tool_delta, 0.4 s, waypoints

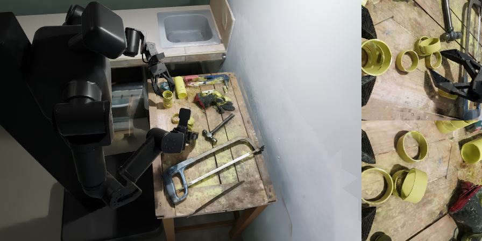R 33 1073 685, 15 76 63, 98 -1 -21, 63. L -67 1006 869, 36 67 -65, -87 -1 -49, 50. Camera 1086, 0 82 58, 100 0 0

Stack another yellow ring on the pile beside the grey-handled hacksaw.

R503501502501500500481 L500500501500500500493
